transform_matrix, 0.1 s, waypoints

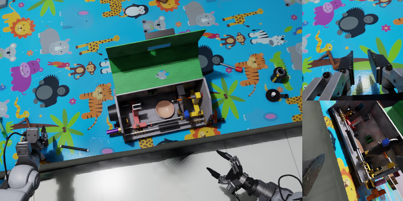R 306 -189 321, 72 68 -10, 44 -34 83, 100. L 536 448 354, 75 -2 -66, -11 -99 -9, 21. Camera 105 84 1605, 35 -6 -93, -17 -99 0
right matrix: -0.529 0.442 0.725 0.306 0.646 -0.344 0.681 -0.189 0.551 0.828 -0.104 0.321; gripper: 0.100
left matrix: 0.647 -0.110 0.755 0.536 -0.141 -0.990 -0.024 0.448 0.750 -0.091 -0.655 0.354; gripper: 0.021

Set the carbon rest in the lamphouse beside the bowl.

right matrix: -0.528 0.438 0.727 0.306 0.650 -0.342 0.678 -0.188 0.546 0.831 -0.104 0.321
left matrix: 0.668 -0.009 0.744 0.532 -0.061 -0.997 0.042 0.489 0.742 -0.073 -0.667 0.335; gripper: 0.022
